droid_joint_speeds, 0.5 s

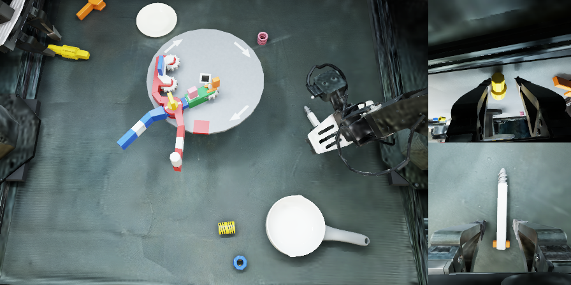R joints 9 -11 63 -30 35 96, 21 -255 14, 27 16 -95, 49 -87 -1, 37. L joints 93 4 49 -38 50 -50, 237 369 20, -8 -49 -87, 99 -17 0, 34. Camera -263 -23 776, 33 1 -95, 2 -100 0

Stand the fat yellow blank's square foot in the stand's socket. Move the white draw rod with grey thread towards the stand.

[0.00, -0.01, 0.00, 0.00, 0.00, 0.00, 0.42, 0.00, 0.00, 0.00, 0.00, 0.01, 0.00, 0.48]
